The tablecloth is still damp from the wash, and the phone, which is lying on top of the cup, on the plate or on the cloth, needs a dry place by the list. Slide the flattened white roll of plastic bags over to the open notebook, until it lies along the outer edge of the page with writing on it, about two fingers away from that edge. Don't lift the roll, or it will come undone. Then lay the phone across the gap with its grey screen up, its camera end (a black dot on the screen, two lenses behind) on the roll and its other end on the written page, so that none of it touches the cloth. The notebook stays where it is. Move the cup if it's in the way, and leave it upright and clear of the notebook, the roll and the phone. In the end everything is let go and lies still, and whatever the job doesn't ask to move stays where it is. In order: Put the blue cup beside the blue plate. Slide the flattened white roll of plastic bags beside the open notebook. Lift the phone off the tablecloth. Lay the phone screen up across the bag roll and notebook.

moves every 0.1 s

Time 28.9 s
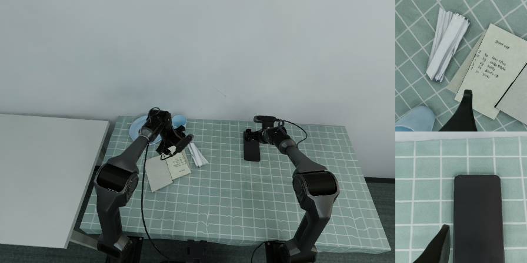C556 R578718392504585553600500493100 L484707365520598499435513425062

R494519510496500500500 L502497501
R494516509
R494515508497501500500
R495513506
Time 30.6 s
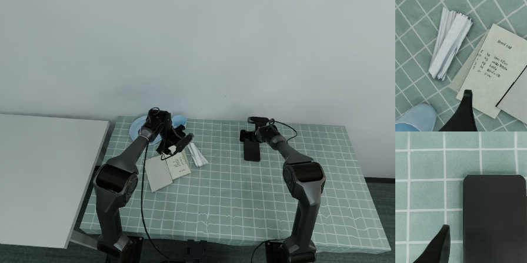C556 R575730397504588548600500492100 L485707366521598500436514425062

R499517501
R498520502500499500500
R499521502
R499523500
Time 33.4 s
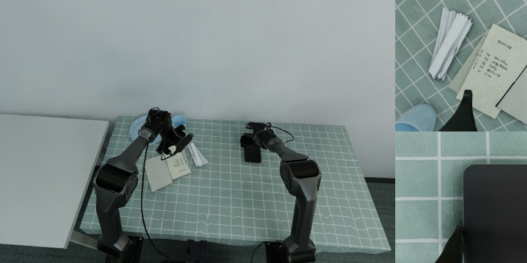C556 R575739395504590543600499493078 L485707366521598500436514425062

R499480510505500501500
R499480510505500501500
R498483509505500501500
R499489506503500500500
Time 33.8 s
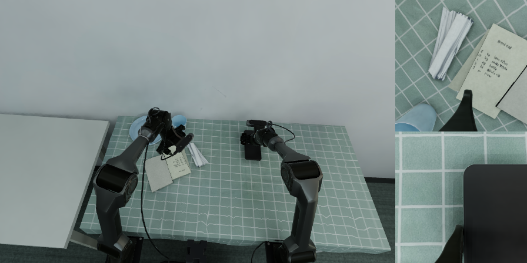C556 R575735397504588547600500493078 L485707366521598500436514425062

R499495503
hold
hold
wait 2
R493498494499502503490 L504493492499499496500
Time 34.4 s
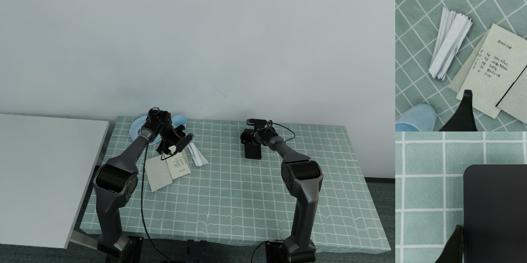C556 R575734397504588547600500493078 L485707365521598500436514425062

R487495488498504507490 L508485485499497491500
R479492481496506511490 L513477476499496487500
R473492475494508514490 L516472472498495484500
R474494475494508513490 L514474474498495485500
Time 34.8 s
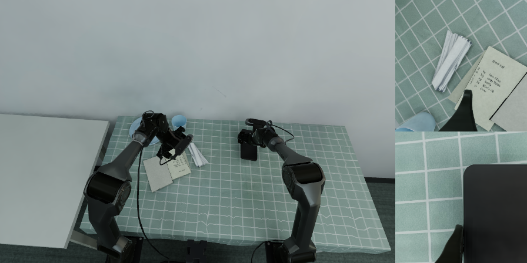C556 R569730393497589545599510487078 L488699358533594500441521422062

R473494473493508514490 L514473473498494484506
R473493472493508514490 L514473472498494483506
R475493472493507514490 L514474473498494484500
R473493471492508514490 L514473472498494483507
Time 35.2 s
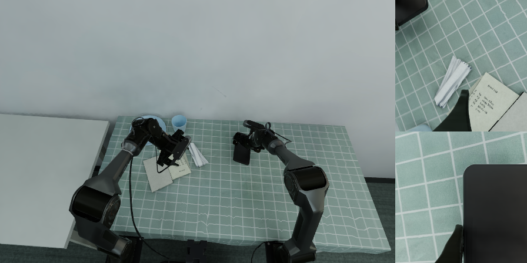C556 R560727385488590541595523478078 L492690348549587500450528418069

R472492470492508515490 L514472471498494483506
R474492471492508514490 L513473473498495484500
R473491470491507515490 L512473472498495483507
R472490469491507515490 L512472471498494482507
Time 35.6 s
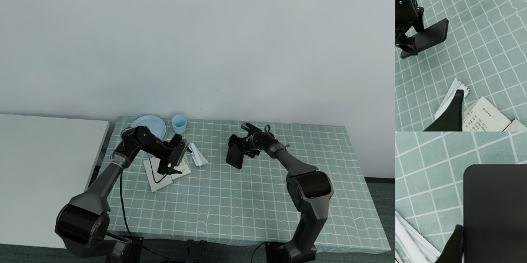C556 R551723377477590537588535469078 L496682338564577502460534415077

R475491471491507514490 L511475474498494483500
R474490469490507514490 L510474473498494483507
R473489468490507515490 L510473472498494482507
R476491471491506514490 L508476475498495484500
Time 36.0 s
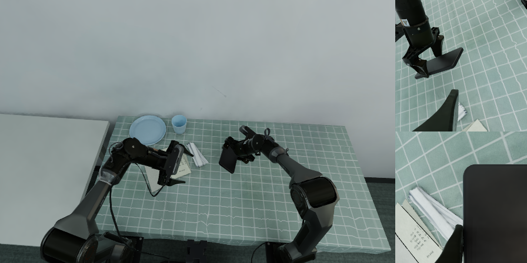C556 R542718369466588532579546460078 L499673328576564505473539412085

R475489469490506514490 L508476475498495483507
R474488468489507515490 L507476473497495482507
R477489470489506513490 L506479476497495484500
R477487469489506514490 L505478476497495483507
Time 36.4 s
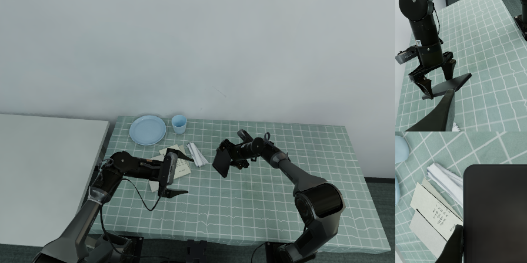C556 R534712360455585528569553451078 L500666319586550507484541410093

R476486467488506515490 L504478475497495482507
R479488470489505514490 L503481479497495483500
R478486469488505515490 L502481479497496483500
R478484468488505515490 L501482480497495483500
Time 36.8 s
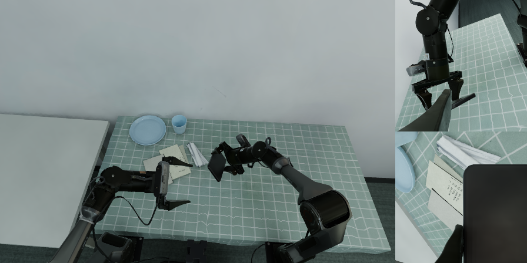C556 R527707352444579524557558442078 L501660311593534511496540408098

R481486471489504513490 L501484483497496486500
R480484469488504514490 L501489491498498491500
R479482467487504516490 L500494498499499495500
R482485471488503514490 L500497501
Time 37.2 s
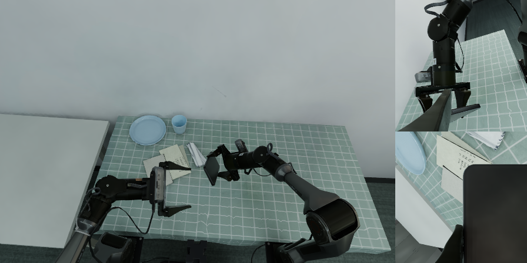C556 R520700344433572520545560434078 L501658308596526513502538408098

R482483470487503514490 L500498501
R482480468486503515490 L501498501
R485484472488503513490 L501498501
R485481470487503515490
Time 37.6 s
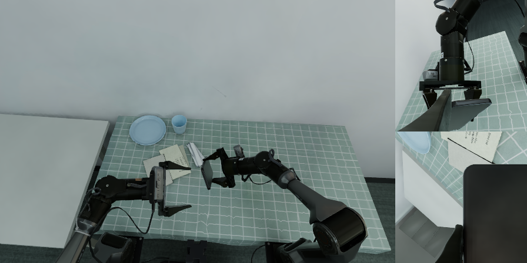C556 R515693335424563516534560427078 L501657308596525513503538408098

R485478468486503516490
R488482474487502513490
R488479472486501515490
R489477470485502516490
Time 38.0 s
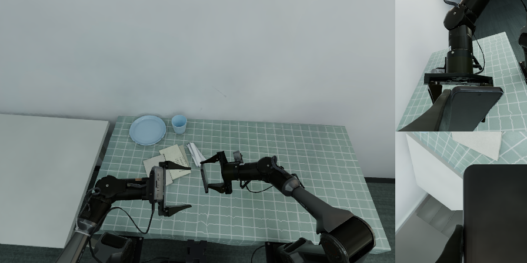C556 R511686328416552513523556420078 L501657308596524513503538408098

R491482474487501513490
R492481476487501513490
R493482478488501513490
R494483478488500513490
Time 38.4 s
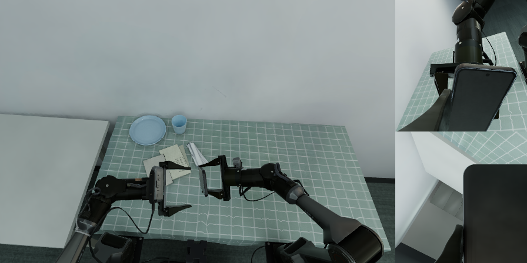C556 R508679321410542510513550415078 L501657308596524513503538408098

R494486482490500510490
R496488484491500509490
R497490486492500508490
R498491488492499507490
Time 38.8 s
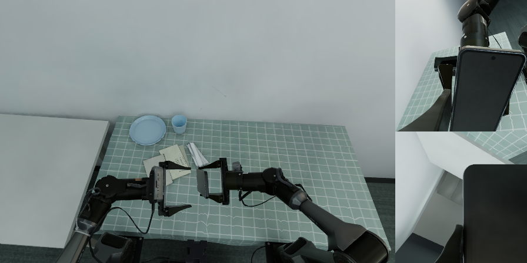C556 R507675317407535509508546412078 L501657308596524513503538408098

R497492489492499507490
R497492489493499506490
R498493489493499506490
R498493489493499506490
